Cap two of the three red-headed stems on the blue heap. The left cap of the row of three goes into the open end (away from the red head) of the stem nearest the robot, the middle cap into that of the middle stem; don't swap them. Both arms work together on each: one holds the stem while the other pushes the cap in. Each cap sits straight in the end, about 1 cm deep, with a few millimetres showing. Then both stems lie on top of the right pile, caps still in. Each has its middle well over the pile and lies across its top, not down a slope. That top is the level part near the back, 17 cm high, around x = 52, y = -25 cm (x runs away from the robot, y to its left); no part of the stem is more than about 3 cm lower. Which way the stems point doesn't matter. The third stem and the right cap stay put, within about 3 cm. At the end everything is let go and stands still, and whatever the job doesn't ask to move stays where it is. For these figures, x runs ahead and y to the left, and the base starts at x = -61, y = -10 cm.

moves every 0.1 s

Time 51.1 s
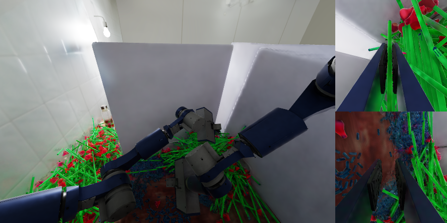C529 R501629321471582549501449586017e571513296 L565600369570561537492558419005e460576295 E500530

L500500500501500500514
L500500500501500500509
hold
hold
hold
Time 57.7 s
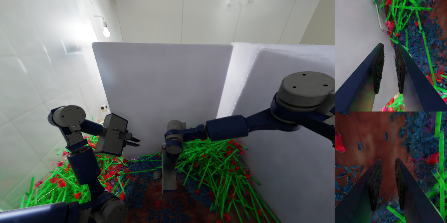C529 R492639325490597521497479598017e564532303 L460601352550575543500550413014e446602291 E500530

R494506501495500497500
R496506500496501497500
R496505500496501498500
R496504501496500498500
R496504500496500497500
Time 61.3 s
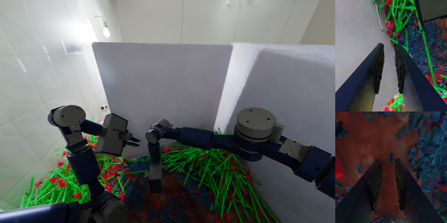C529 R485646325502600499497501600017e546549299 L460601352550575543500550413014e446602291 E500530

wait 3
R502500501
R503500502
R503500503
R502501502
R502501501
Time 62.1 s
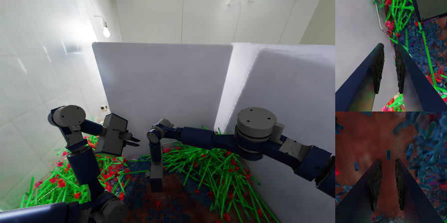C529 R486647326502600499497501600017e547550300 L460601352550575543500550413014e446602291 E500530

R502500501
R500500501
R498500501
R498500500
R498500499
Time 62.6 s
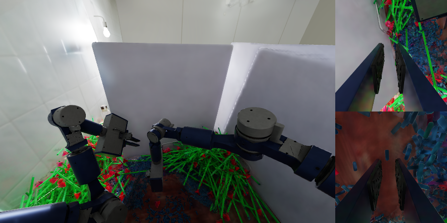C529 R486647326502600499497501600017e547550300 L460601352550575543500550413014e446602291 E500530

hold
R499501500
R500502500
R500502500
R500503500
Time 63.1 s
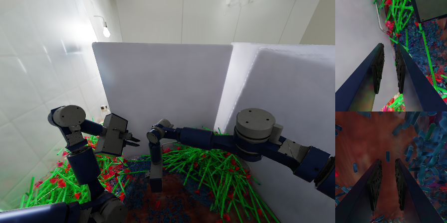C529 R486647326502600499497501600017e547550300 L460601352550575543500550413014e446602291 E500530

R500503500
hold
hold
hold
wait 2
R500501500500499500483
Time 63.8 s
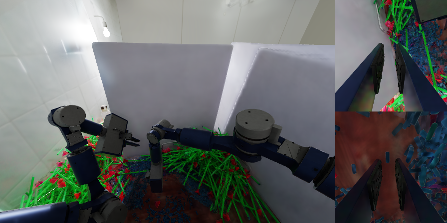C529 R486648326502600499497501600010e547550300 L460601352550575543500550413014e446602291 E500530

R500501500500499500483
hold
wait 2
R503495500504500502498
R506490501507500504498
R505492502504500503498
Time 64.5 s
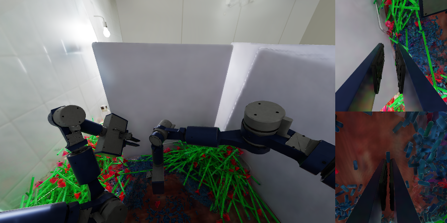C529 R487646326499600505496495600003e552546302 L460601352550575543500550413014e446602291 E500530

R506495502506500503498
R508495502509500505498
R508495503509499505498
R506496503506500504498
R508495502508500505498
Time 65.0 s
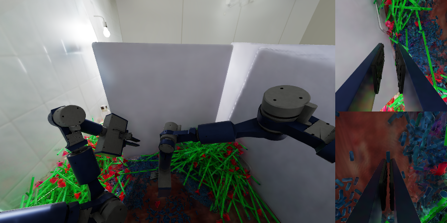C529 R490644327491598519498481598003e561537304 L460601352550575543500550413014e446602291 E500530

R511493503513500507498
R508494503510499505498
R506494504510499506498
R506493505514500509498
R504492506516499509498
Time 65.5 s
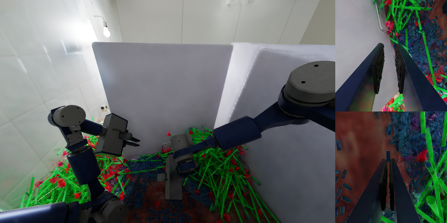C529 R494640329479588542504457590003e564525300 L460601352550575543500550413014e446602291 E500530

R502492506516498508498
R502494505512498506498
R501496503509498505498
R501498501505499502498
hold
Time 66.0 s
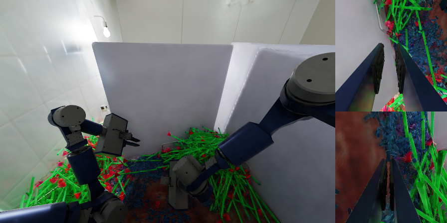C529 R495638331470577556506443582003e560521297 L460601352550575543500550413014e447603291 E500530

hold
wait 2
L501507500497499498500e501501498
L503526499488497495500e505502494
L506546494479495491500e509503490
L512558487473494488500e511503486
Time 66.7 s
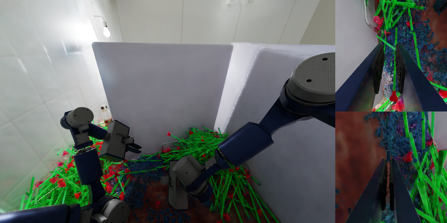C529 R495638331471577556506443582003e560521297 L462615351555579528508528404014e449603288 E500530

L518560481472494487500e512502486
L519550479476496489500e510501488
L514531484485498493500e506500493
L506511494495499497500e503500497
L501502499
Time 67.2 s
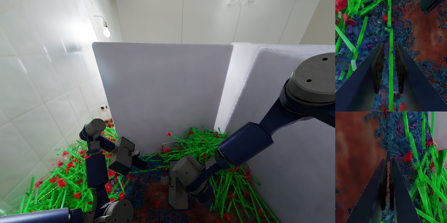C529 R495638331471577556506443582003e560521297 L468633343564577507515497401014e452604283 E500530

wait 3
L500502500
L500505499
L500505499
L500504499
L500504499
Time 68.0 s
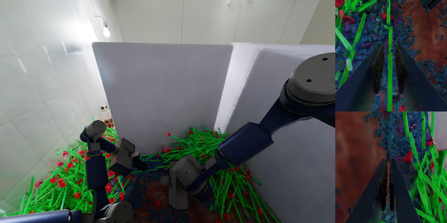C529 R495638331471577556506443582003e560521297 L468635343564577507515497401014e452605282 E500530

L500504499
L499505500
L499505500
L500503500
L500503500
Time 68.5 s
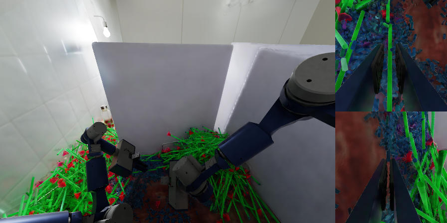C529 R495638331471577556506443582003e560521297 L468637343564576507515497401014e452606281 E500530

L500504500
L500505499
L500505499
L500504500
hold
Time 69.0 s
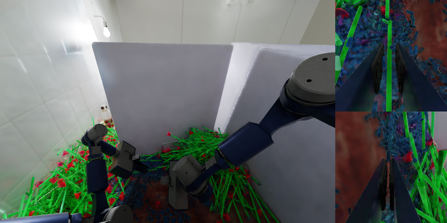C529 R495638331471577556506443582003e560521297 L468639343564576507515497401014e452607280 E500530

hold
hold
hold
L500500500499500500486
L500500500499500500486
L500500500500500500495
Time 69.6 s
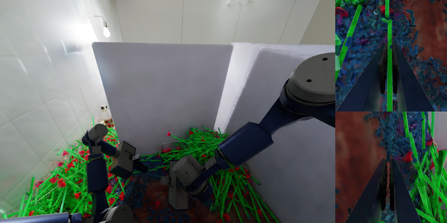C529 R495638331471577556506443582003e560521297 L468640343564577507515497401005e452607280 E500530

L500500500500500500495
L500500500500500500495
L500494500
L500488500
L500487501
L501490495499502501495
L501492490497505502495
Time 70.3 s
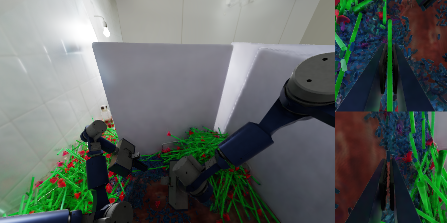C529 R495638331471577556506443582003e560521297 L468635341563577504512495401005e452604282 E500530

L501492489497505502495
L501493489498505502495
L502497490498504502495
L503499492498503502495
L503500493
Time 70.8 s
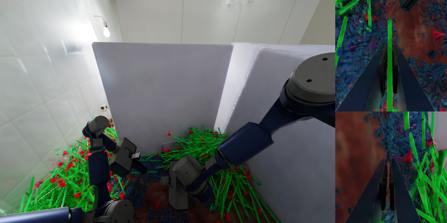C529 R495638331471577556506443582003e560521297 L469633336560580497505492400005e453603284 E500530

L502500493499502501495
L502501493
L502501495499502501495
L502500495
L502500496
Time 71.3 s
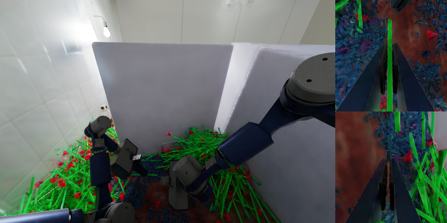C529 R495638331471577556506443582003e560521297 L470633333559581494503490401005e454603283 E500530

L502501496499501501495
L501500496
L501500496499502500495
L501500496
L501500497
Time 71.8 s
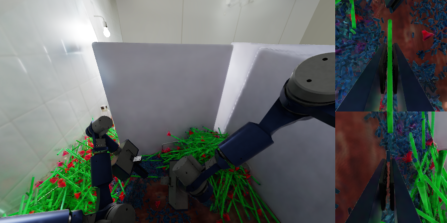C529 R495638331471577556506443582003e560521297 L471633331558581491501489401005e455602282 E500530

L502500499
L504501500
L504501500
L504500500
L504500500
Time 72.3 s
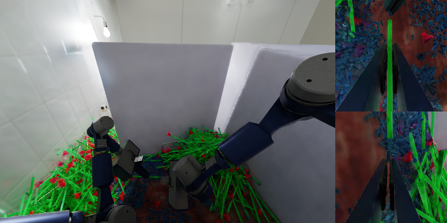C529 R495638331471577556506443582003e560521297 L472633330558581491500489401005e456602281 E500530

L502500500
hold
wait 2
L501502499
L501503499
L500503500
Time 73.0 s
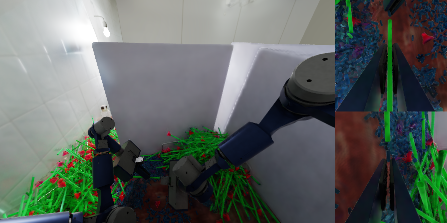C529 R495638331471577556506443582003e560521297 L473634330558581491500489401005e456603281 E500530

L502502500
L504501500
L504500500
L503500500
hold
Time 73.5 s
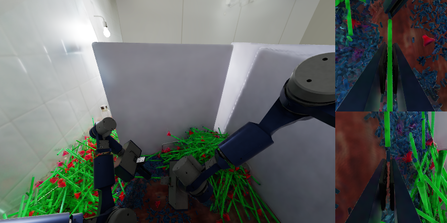C529 R495638331471577556506443582003e560521297 L474634330558581491500489401005e457602280 E500530

hold
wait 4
L502500500
L504500500
L505500500
L504500500
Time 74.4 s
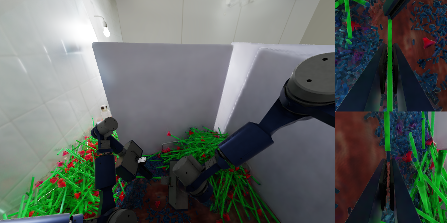C529 R495638331471577556506443582003e560521297 L476634330558581491500489401005e457602279 E500530

L504500499
L504499499
L502499499
hold
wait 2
R498500500
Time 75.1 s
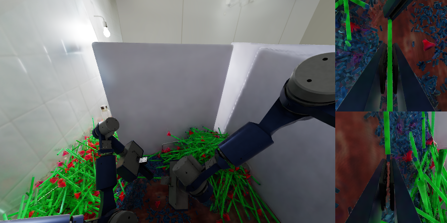C529 R495638331471578556506443582003e560521297 L477634330558581491501488401005e458602279 E500530

R498500500
R498500500
R498498499500504495498
R498496498500508490498
R498496497499509488498
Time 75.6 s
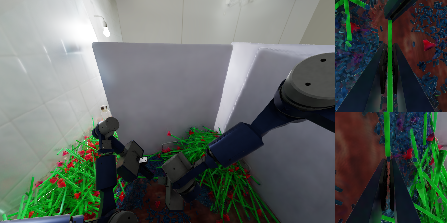C529 R495638330481580557506443582003e555520294 L477634330558581491501489401005e458602279 E500530

R498497497499509488498
R498499498500505493498
hold
hold
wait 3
R500500500500500500515
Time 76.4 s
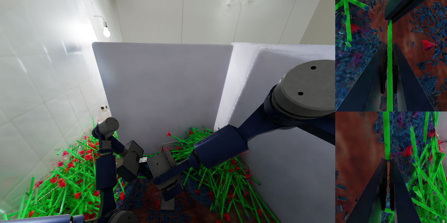C529 R494637330494582558506443582003e549522292 L477634330558581491501489401005e458602279 E500530

R500500500500500500515
R500500500500500500505
hold
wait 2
R503497498
R507493495
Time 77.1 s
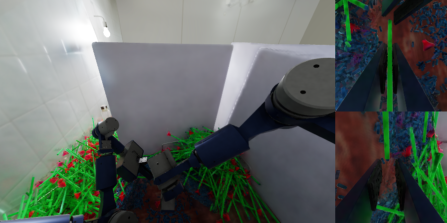C529 R494636330494582558506443582017e549522292 L477634330558581491501489401005e458602279 E500530

R508492493499498503500
R507493492498495505500
R507492492498494505500
R506492492498495506500
R506493492498495506500
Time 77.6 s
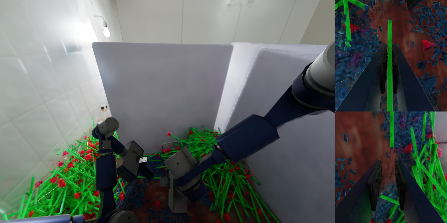C529 R498632324482582554504446584017e559514292 L477634330558581491501489401005e458602279 E500530

R507493492498495505500
R507492491498495505500
R506492492498495505500
R503496497499497503500
R501499500
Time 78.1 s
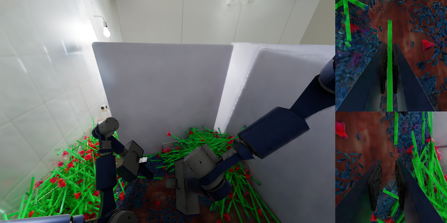C529 R501629321471582550501448586017e568511293 L477634330558581491501489401005e458602279 E500530

hold
hold
L499494503502500499495
L499488505505500497495
L499487505506500496495
L500492503503500497495
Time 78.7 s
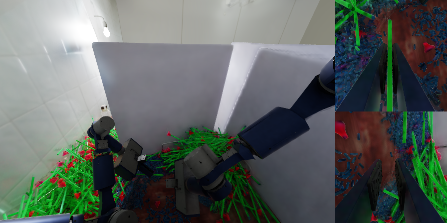C529 R501629321471582550501448586017e568511293 L477630331561579496500494400005e458601279 E500530

L500491504503500497495
L500488506505499497495
L500487506505499497495
L501487506505500496495
L501487506505500496495
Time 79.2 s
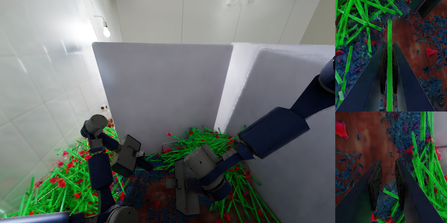C529 R501629321471582550501448586017e568511293 L477624334566575502501502400005e458600280 E500530

L500489505504500497495
L501489505504500497495e497502502
L503488507505499497495e497502502
L503489507505499497495
L503489506504500496495
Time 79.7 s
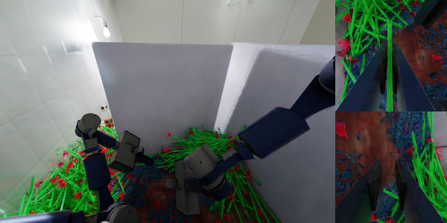C529 R501629321471582550501448586017e568511293 L479617337571570509502510401005e458600281 E500530

L503488507504500496495
L504488508504500497495
L503490506504500498495
L503490506504500497495
L504488507504500497495
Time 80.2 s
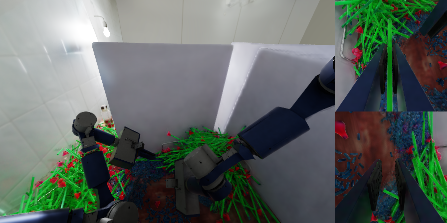C529 R501629321471582550501448586017e568511293 L480611341575564513503517402005e458598282 E500530

L503488507504499497495
L503488507504499497495
L504488507504500497495e496503502
L504488507505500497495e496503502
L503490506504500497495
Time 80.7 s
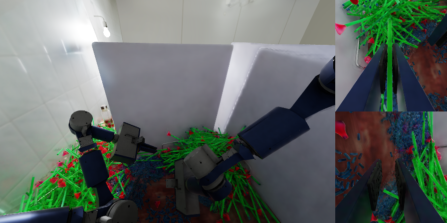C529 R501629321471582550501448586017e568511293 L482605344579558519505525403005e458598283 E500530

L503490506504500497495
L503488507504500497495
L504488507504499497495
L503491506503499497495
L501497502
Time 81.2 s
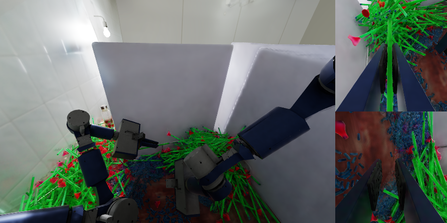C529 R501629321471582550501448586017e568511293 L484600348582553523507530405005e458597283 E500530

hold
hold
hold
L503498502e499499501
L511494508501501501495e500498503
L522489514502502501495e500495505
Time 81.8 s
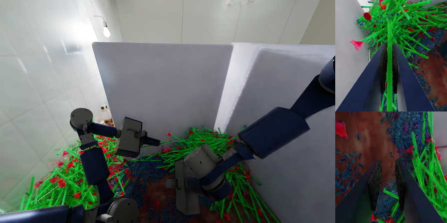C529 R501629321471582550501448586017e568511293 L488598350582553523506531405005e458596284 E500530

L533484519503503501495e500493506
L544480521503504501495e500491508
L553479520503504502495e500490509
L560480518504503503495e500489509
L565483515504503504495e501487509
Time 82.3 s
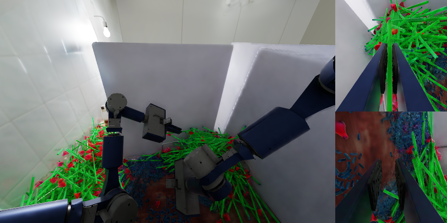C529 R501629321471582550501448586017e568511293 L512589359582554521500536407005e458592288 E500530

L568489510504503505495e501485510
L568495506505502505495e501485509
L564502504505501505495e501485508
L558509502504500506495e501484508
L550515501504500506495e501484507
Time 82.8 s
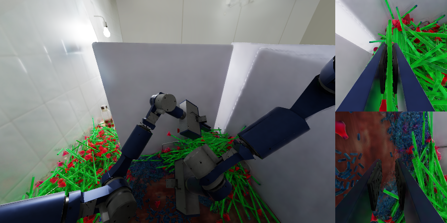C529 R501629321471582550501448586017e569511293 L548588361577560523493543410005e459583293 E500530

L541519502505499506495e501486506
L532520504505498505495e501487505
L523520506505498504495e501489503
L516517506504498504495e502490503
L510513505503498503495e501491502
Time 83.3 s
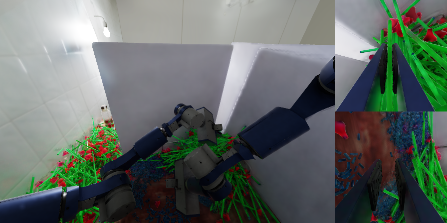C529 R501629321471582550501448586017e569511293 L565599362570564531492551414005e460577295 E500530

L505507503e501496501
L502503501e500498500
hold
hold
hold
hold
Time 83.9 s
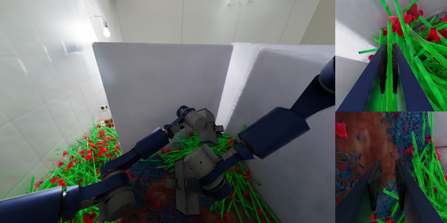C529 R501629321471582550501448586017e569511293 L566601363569564533492551415005e460576296 E500530

L500499500500500500514
L500500500500500500509
hold
hold
hold
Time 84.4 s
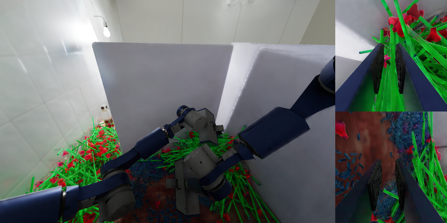C529 R501629321471582550501448586017e569511293 L566600363569564533492552415014e460576296 E500530

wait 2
L497495498
L494490497
L493489497
L493489497
L495491497
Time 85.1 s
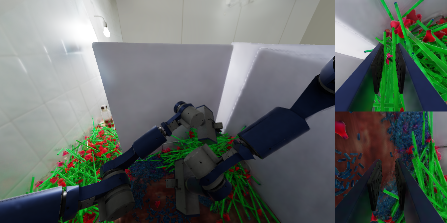C529 R501629321471582550501448586017e569511293 L563595361569564532492552415014e459577296 E500530

L493493496
L491493495
L491493495499499499500
L491492495
L490492495
